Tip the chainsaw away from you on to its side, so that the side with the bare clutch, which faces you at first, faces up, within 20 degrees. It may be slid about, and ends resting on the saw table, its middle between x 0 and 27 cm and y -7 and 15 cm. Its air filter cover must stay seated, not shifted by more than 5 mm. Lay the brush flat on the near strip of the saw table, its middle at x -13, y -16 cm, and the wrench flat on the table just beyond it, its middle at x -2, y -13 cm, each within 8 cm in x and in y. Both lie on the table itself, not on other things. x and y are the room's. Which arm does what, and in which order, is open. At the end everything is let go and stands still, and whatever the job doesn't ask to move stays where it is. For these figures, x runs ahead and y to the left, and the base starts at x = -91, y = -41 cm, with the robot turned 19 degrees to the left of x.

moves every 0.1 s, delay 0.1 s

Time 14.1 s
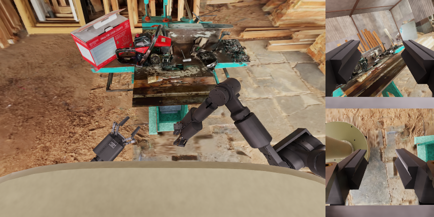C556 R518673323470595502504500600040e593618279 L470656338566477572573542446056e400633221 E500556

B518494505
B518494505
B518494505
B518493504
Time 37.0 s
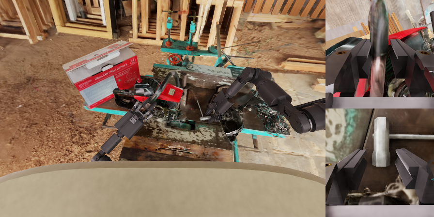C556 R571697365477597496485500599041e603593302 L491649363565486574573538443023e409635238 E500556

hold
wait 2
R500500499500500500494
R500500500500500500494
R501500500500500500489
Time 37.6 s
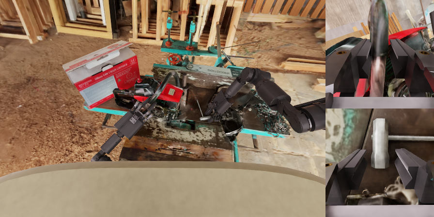C556 R570697366477597496484500599037e602593302 L491649363565486574573538443023e409635238 E500556

R500499500500500500489
R500499500500500500489
R500500500500500500489
R500500500500500500489
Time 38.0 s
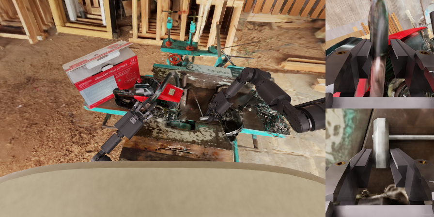C556 R570697366476597496484500599025e602593302 L491649363565486574573538443023e409635238 E500556

R500500500500500500494
R500499500500500500494
R500486499500500500494 L500498500
R500473500500500500504 L500497500
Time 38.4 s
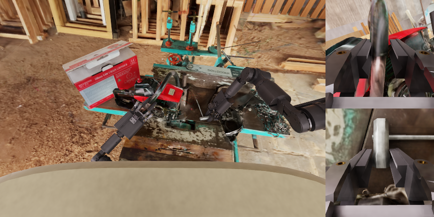C556 R570696366477597496484500599025e603594302 L491649363565486574573538443023e409635238 E500556

R502466493500502500500 L500496500
R502462485500505500500 L500495501
R503477469500509500500 L501494500499500500490
R503491458500512500500 L502494500
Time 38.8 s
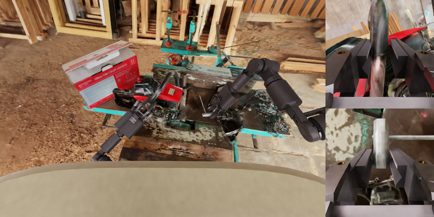C556 R570682361476597499492500600025e613600296 L490648363565487575573537443023e408635238 E500556

R504499452499513499500 L503493499
R504499454500514499500 L503493499499500500490e494500499
R504499454500514500500 L504493495e494500496
R503500453500514500500 L504494492
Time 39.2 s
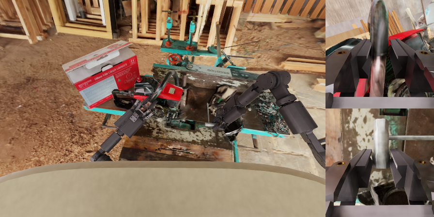C556 R570680342477597504514500599025e625612280 L491647363565488575574535442023e407635236 E500556

R503500460500512500500 L504496488
R503500466500510500500 L503498485501499501490
R502499483500505500500 L504497482
R501500496 L504496479501498500490
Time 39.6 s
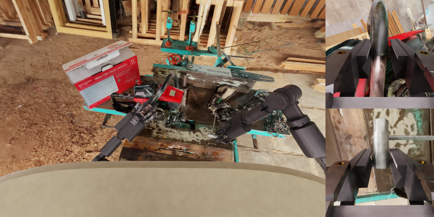C556 R571679326477597508531500595025e631618267 L492646358564488576574534442023e408635231 E500556

L504497477
L504498476501498501490e503497475
L503499474
L502499473500498500490
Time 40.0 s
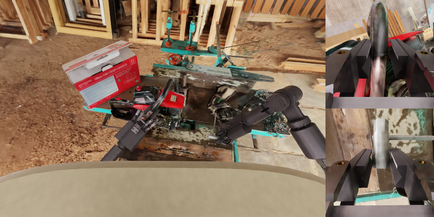C556 R571679325477597507531500595025e631618267 L494645348562488577575535444024e410633220 E500556

L502499472
L502499471
L501499471
L500500471501501501490e489494480
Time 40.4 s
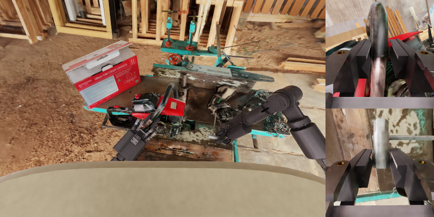C556 R571679325478597507531500595025e631618267 L494645336561488578577535446024e410631209 E500556

Re504495503 L500500470e486494482
Re505495503 L499500471501502500490
L498500472501503500490
L498499473500503501490
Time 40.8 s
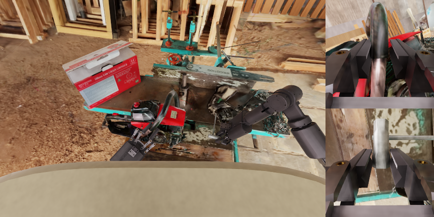C556 R571679326478597508531500595025e632617267 L493645324563488577575535444024e405628201 E500556

L496499474500503501490
L495500475501504500490
L494500477501505500490
L494499479500505500490
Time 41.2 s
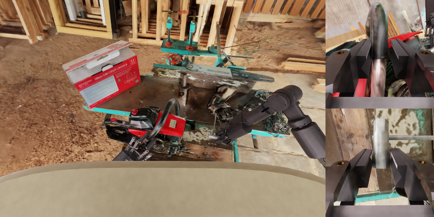C556 R571679326478597508531500595025e633617267 L491645314567488573572536440024e398626196 E500556

L494499481500504500490
Re505495503 L494500483501504500490
Re505494504 L494499485501505500490
L494499486500505501490
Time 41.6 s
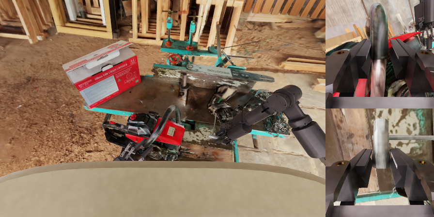C556 R571679325478597508531500595025e634616268 L488645306571487569568535436024e389624195 E500556

L495500489500503501490
L496500491501503501490
L498499494
L499499496e499498498
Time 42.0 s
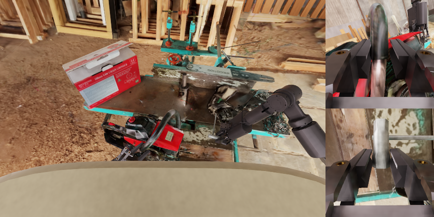C556 R571679325478597508531500595025e634616268 L485645303575488566565535433024e383623195 E500556

L499499497
hold
hold
hold
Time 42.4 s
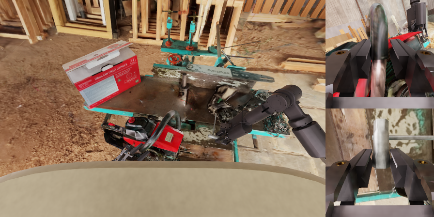C556 R571679325478597508531500595025e634615268 L485645302575488565565535432024e383622195 E500556

L502498501501501499490
L503496504501502498490
L504491509502503497490
L505488512502504496490
L506486516501504495490
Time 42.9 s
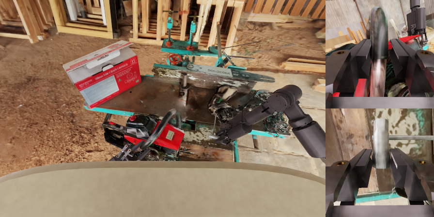C556 R571679325478597508531500595025e634615268 L486643305577484562564532430024e382625200 E500556

L507486519501504495490
L507488519497502500490
L507490518492499505490
L505492517492499505490
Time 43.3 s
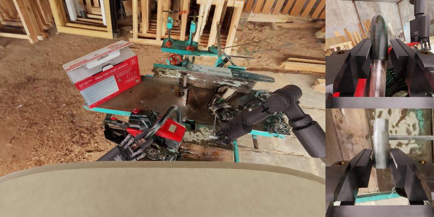C556 R571679326478597508531500595025e634615268 L489637313578485561562526426024e380628208 E500556

L503493516493500503490
L502493518492500502490
L502492520491500501490
L501492526491501499490
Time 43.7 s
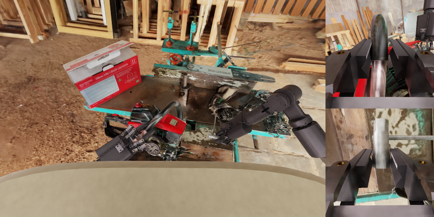C556 R571679326478597508531500595025e634615268 L490634321578496562562519424024e378628213 E500556

L501491531491501498490
L502491537491501494490
L501492542492501491490
L501493547491500491490
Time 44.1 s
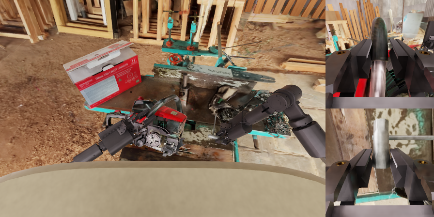C556 R571679326478597508531500595025e634615268 L491631335579499562562502421024e377631228 E500556

L501494550489499491490
L500497552488498492490
L500502552487498494490
L500506551485498497490
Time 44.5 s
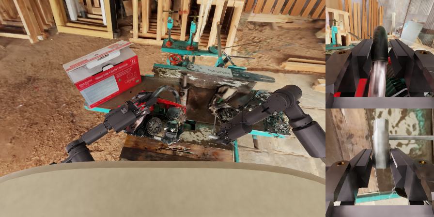C556 R571679326478597508531500595025e634615268 L492631356578501563562479424023e379630247 E500556

L500510551483499499490
L500513548482500500490
L500514544482500501490
L497513539483499500490
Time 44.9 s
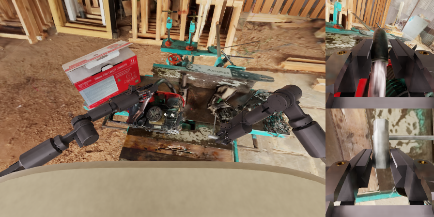C556 R571679326478597508531500595025e634615268 L493637376577517562563459434023e379624269 E500556

L495512535485499498490
L495512529487500498490e489461545
L495512526489500499490e491459542
L495510522490499499490
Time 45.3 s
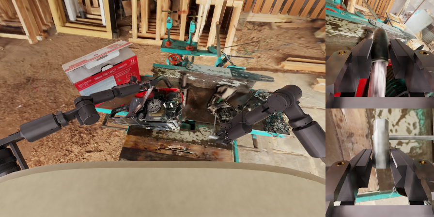C556 R571679326478597508531500595025e634615268 L492644389577529557562445444023e377610289 E500556

L495509519491499499490
L496507515493499499490
L496505513495499499490
L497502508497500499490
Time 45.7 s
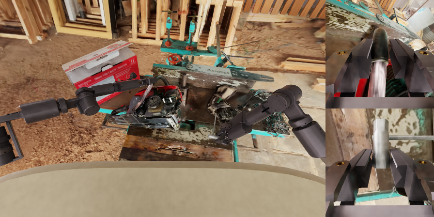C556 R571679325478597508531500595025e634615268 L491647396576535554563439452023e376597300 E500556

L498501504
L498499503
R500498499 L498499503
R500498500 L498500502
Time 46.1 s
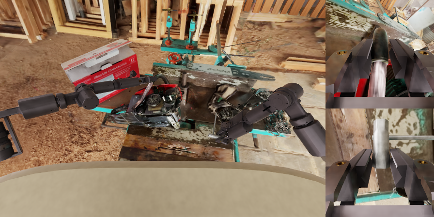C556 R571677326477597508531500595025e634615269 L491646396577536553562438452023e377595302 E500556

L498500502e500504497
L498499503e500505497
L499499502
hold
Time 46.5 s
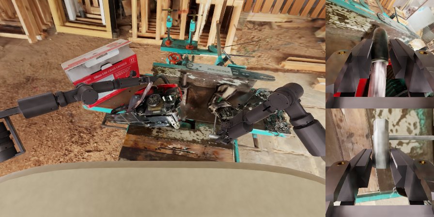C556 R571677325478597507531500595025e634615269 L491646396577536553562438452023e377595301 E500556

hold
hold
hold
hold
